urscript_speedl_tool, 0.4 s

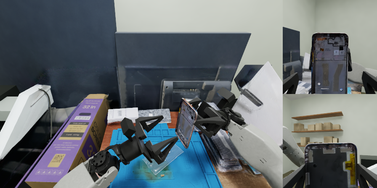R 147 280 317, -87 -41 -28, -31 1 95, 74. L 76 314 292, 86 -42 29, 32 0 -95, 90. Base. Camera 586, 0 55 84, 100 0 0

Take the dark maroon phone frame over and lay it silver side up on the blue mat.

speedl(in_tool([0.000, 0.000, 0.000, 0.00, 0.00, 0.00]), a=5) # right
rq_move(78) # right
speedl(in_tool([-0.036, -0.002, 0.038, -0.02, 0.01, -0.02]), a=5) # left
rq_move(2) # left
set_base([0.000, 0.000, 0.000])
